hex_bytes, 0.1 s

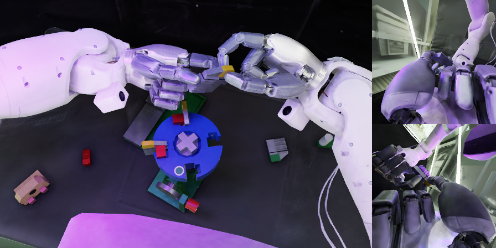R 59 399 258, -93 -9 -36, 36 3 -93, 6, tips -39 -86 193, -36 -98 193, -21 -75 99, -2 -79 92, 15 -87 82. L 30 418 250, 60 -39 -70, 75 58 32, 45, tips -50 71 199, -50 128 201, -20 75 102, 0 77 96, 19 83 84. Camera 796, 0 92 40, 100 0 0

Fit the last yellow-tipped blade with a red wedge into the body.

7FC801800800800800FFF8008008008008008008008008008008008008008008008008008008027F07EE6B6800800800800800800800800800800800800800800800
